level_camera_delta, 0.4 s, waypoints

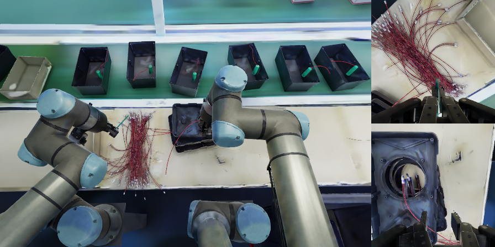R 78 702 312, -14 99 0, 3 0 -100, 39. L -270 727 315, 16 97 20, -79 0 61, 5. Camera 929, 2 90 43, 100 -2 0

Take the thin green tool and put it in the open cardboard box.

R464522493500500487501 L369528501500442500495
